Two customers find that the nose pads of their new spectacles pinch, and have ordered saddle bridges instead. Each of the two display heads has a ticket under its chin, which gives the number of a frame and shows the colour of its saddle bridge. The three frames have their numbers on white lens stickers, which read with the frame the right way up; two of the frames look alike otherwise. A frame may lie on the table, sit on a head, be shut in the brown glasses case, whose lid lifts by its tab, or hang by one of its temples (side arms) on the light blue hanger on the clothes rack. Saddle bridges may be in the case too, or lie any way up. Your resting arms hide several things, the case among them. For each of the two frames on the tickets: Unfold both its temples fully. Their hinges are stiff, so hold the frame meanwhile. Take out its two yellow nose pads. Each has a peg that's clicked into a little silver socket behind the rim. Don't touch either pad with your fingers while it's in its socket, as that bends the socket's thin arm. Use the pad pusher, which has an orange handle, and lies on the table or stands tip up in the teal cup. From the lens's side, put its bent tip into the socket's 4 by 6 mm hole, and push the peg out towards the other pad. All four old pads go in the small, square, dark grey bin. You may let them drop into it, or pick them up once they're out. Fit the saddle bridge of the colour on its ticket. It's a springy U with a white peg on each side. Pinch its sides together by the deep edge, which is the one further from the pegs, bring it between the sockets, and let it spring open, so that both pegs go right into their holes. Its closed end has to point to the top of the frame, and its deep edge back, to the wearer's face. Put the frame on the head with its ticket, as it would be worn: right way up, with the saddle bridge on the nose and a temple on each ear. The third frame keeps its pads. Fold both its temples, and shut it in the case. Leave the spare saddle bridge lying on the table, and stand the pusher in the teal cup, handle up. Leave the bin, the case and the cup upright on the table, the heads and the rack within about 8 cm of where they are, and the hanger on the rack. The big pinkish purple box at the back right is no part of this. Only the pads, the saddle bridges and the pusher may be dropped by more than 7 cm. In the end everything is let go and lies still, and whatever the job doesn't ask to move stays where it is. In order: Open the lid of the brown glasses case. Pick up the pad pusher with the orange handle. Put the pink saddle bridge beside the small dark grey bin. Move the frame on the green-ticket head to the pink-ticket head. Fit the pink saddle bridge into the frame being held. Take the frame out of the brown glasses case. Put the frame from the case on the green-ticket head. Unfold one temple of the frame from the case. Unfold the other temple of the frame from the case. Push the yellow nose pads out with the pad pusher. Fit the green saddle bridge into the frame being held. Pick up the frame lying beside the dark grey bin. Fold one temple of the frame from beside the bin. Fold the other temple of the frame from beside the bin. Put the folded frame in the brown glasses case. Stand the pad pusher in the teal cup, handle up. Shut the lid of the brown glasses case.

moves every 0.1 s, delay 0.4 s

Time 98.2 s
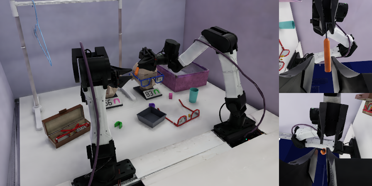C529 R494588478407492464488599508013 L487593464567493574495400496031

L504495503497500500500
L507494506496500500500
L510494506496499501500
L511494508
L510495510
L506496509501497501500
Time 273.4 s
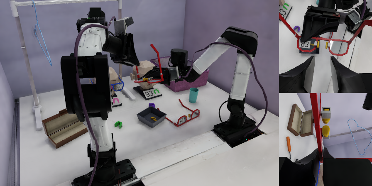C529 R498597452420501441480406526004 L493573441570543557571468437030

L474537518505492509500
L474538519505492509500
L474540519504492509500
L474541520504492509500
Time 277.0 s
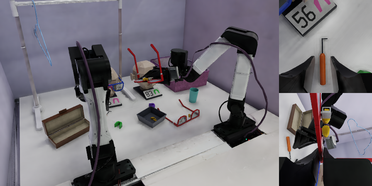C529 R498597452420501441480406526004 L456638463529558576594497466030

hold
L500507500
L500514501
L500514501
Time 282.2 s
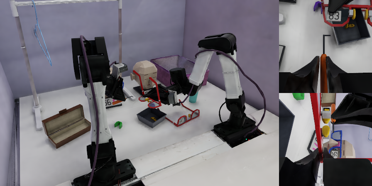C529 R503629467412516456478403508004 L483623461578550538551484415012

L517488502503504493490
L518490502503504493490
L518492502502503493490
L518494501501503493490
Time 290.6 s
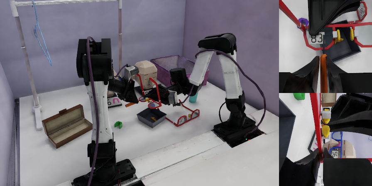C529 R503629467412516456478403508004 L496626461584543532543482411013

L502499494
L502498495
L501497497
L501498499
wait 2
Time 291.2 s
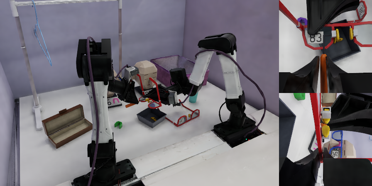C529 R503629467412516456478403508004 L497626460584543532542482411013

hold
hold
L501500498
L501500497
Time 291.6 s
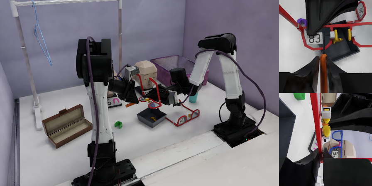C529 R503629467412516456478403508004 L497625460584543532543483411013

L502500495
L503500493
L504500492
L505500491
R499499502 L505500490
R499500502 L506500489498501499490
R499500502 L505500491498501498490
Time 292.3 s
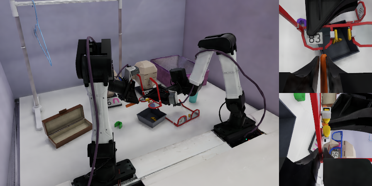C529 R503629466412516455478403508004 L497625460584543533543484411013

L503500495
L503501496
L503500496
L501501499
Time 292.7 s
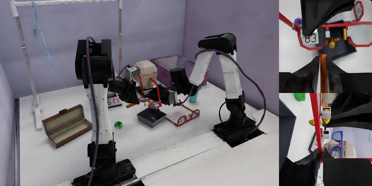C529 R503629466412516456478403508004 L498625458584543533543484411013

L500501502
L498502505
L497502508
L496503510
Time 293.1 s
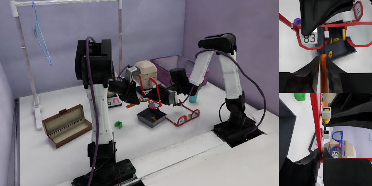C529 R503629466412516456478403508004 L498625458584543533543484411013

L494503513
R500498500 L495502512
R500497499 L494502512
R500497497 L494502513
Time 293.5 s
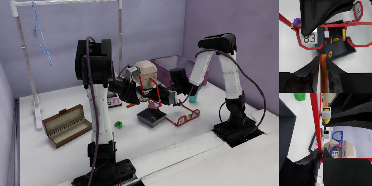C529 R503629467412516456478403509004 L498625458584544533543483412013

R500497497 L494502512
R500497497 L494502512
R500497496 L494502511
R500497496 L494502511
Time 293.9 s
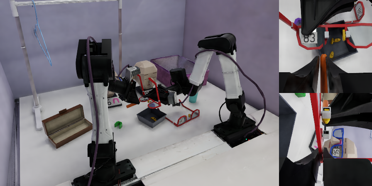C529 R503630468411517458478403509004 L498625459584544531543481411013

R500497496 L494502511
R500497496 L494502511
R500497496 L494501510
R500497496 L495501508
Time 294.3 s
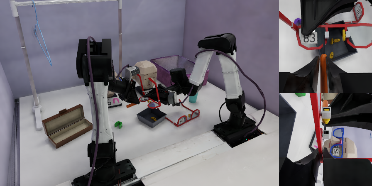C529 R503630468411517458478403509004 L498625460585543531542480411013

R500498497 L497500504
R499498498 L498500502
L498500502
L498500501
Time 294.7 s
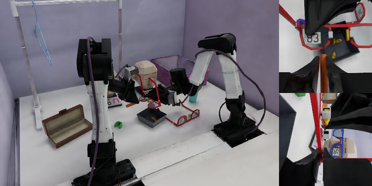C529 R503629468411516457478403509004 L497626462586542530541480411013

hold
R500501503
R500501503
R500501503
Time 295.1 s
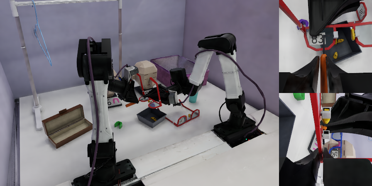C529 R503629467412516455479403508004 L497626462585542531541481411013

R500501503
R500501502
R500501502
hold
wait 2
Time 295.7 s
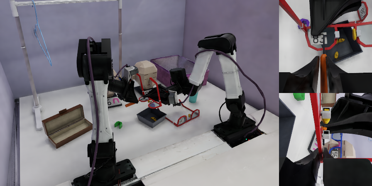C529 R503629467412516456479403508004 L496626462585542531542482411013

hold
L490491496
L480483492499500500490
R504501501497505497496 L477478489493498498490
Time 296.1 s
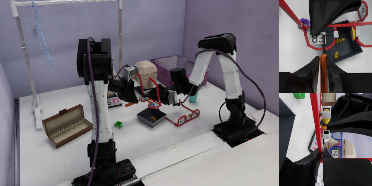C529 R503629467411516457478403508004 L496626462585542531542482411013

R508501501495510494496 L480475486487497495490
R511503501493515491496 L494480482480496492490
R514507499492517488496 L505485481475495490490
R514512501490518486496 L510491482472493488490
R515516503489520485496 L511493484469492487490
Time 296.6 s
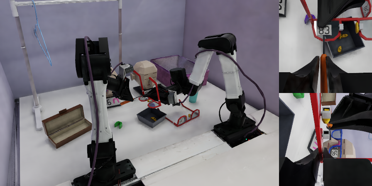C529 R503628468410516460478403509004 L488622463583544534546480414013

R512517504491515488496 L511495487468491487490
R509518502493510491496 L511495488467490486490
R506518502495506493496 L512494488467490486490
R506517500496503494496 L512493488468490487490
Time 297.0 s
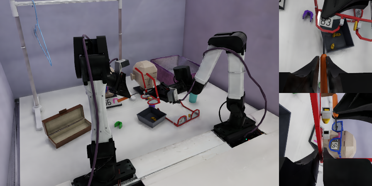C529 R506625468406521472473405517004 L487618461583546532550463422013

R505515498497501495497 L511492489468490487490
R505513496497500496496 L511492489468489487490
R504511497498500497496 L511492489468489487490
R503508497 L511492490468489487490
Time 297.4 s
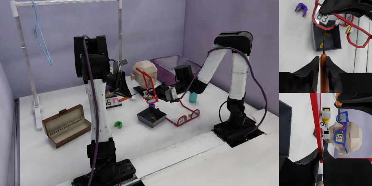C529 R507627469405525479470407523004 L488618460583547529554441440013

R501505498 L511491491468489487490
R500504499 L510491492468489487490
R500503500 L510490491468489487490
L510490491468489487490
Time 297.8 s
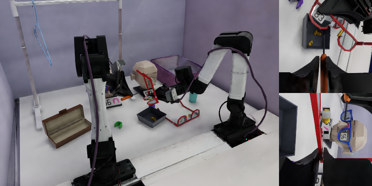C529 R509629469406527480468408525004 L489617458584548526554425463013

L510489492468489488490
L509489492468489488490
L509489493467489488490
L509490492467489488490
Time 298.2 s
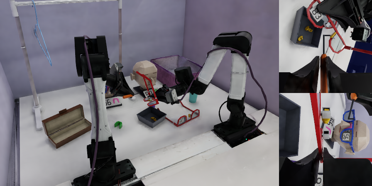C529 R509630469406528479467409525004 L490616457584549523552415489013

L509490492467488488490
L509489492467488488490
L508489493468488488490
L508489493467488489490
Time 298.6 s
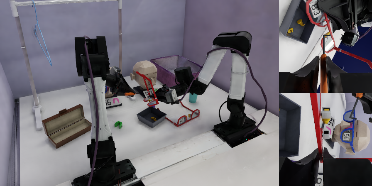C529 R509630469406528479467409525004 L491615456585549520546413516013

L508490493467488489490
L508490493466488489490
L508491493466488489490
L507491493466488489490
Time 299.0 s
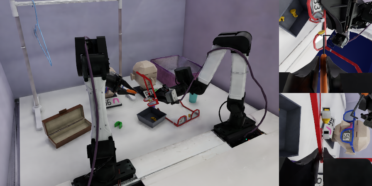C529 R509630469406528479467409525004 L493613455585549518538418542013

L507491492465488489490
L507492492465488489490
L508492492465488490490
L508493491464488490490
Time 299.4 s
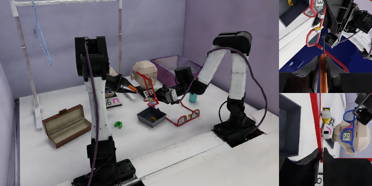C529 R509630469406528479467409525004 L494611454586549515529429565013

L508493490464487490490
L508493489463488490490
L508493489463488490490
L508490489464488490490
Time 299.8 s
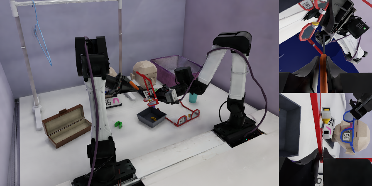C529 R509630469406528479467409525004 L495609454587549513518446582013

L508490489464488491490
L509489488464487491490
L509488488465488491490
L509486488465488492490
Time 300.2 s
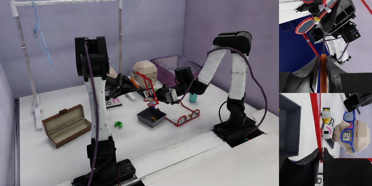C529 R509630468406528479467409525004 L495608453587548509506470595013

L509484488466488492490
L510484488465488492490
L513491486469489493490
L515498486473491493490
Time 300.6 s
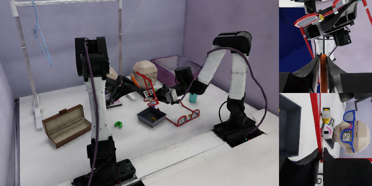C529 R509630468406528479467409525004 L496608452588547506495497600013

L517502485478494493490
L516500489485496494490
L514499491490498495490
L513499492494498495490
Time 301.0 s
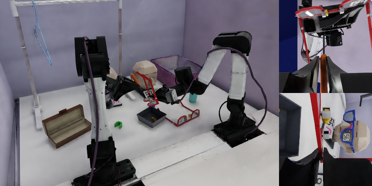C529 R509630468406528479467409525004 L497607451589546505484521596013

L513499491495499495490
L513500490496500495490
L513500491496500495490
L512498491496500495490
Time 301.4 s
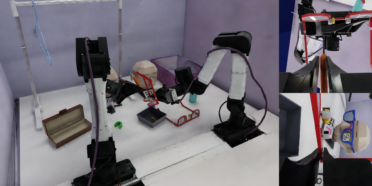C529 R509630468406528479467409525004 L499609450589546503481530593013

L511496491496500495490
L510494491496500495490
L509493491496500495490
L509492490496500495490
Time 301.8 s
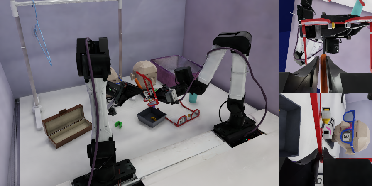C529 R509630468406528479467409525004 L501612449589546503481531593013

L509492490496500495490
L507492491497500496490
L504495495497500497490
L501498498498500498490
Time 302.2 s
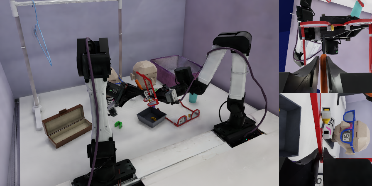C529 R509630468406528479467409525004 L501612449589545504481531593013

hold
L500502499
L500502499
L500503499
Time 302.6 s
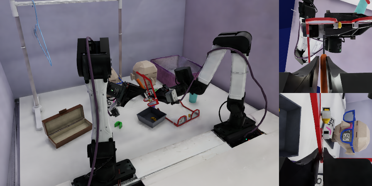C529 R509630468406528479467409525004 L503610448591542503482532593013

L500503500
L500503500
L500503500
L500503500
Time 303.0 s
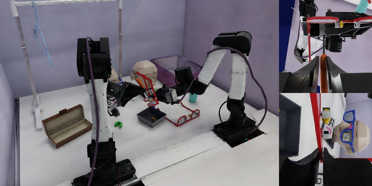C529 R509630468406528479467409525004 L503609447591541503482534592013

L500503500
L501505500
L503507500
L505509500
L506510502
L505510504
L505510505
L503508505
L502506504
